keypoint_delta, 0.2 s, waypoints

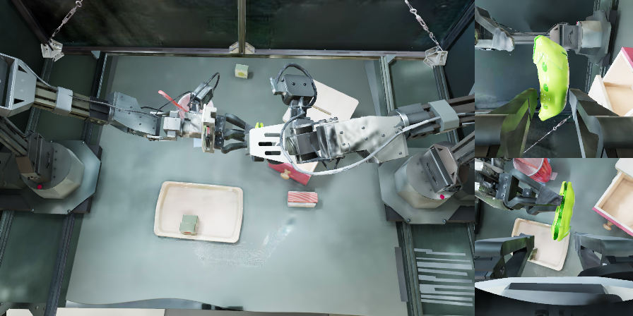R 48 659 291, -35 87 35, 94 33 12, 45. L 26 722 346, 100 5 -7, -6 100 -1, 31. Camera 955, -1 92 38, 100 1 0

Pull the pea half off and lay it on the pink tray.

R536523527442454462430494470 L488496500502469501498531499
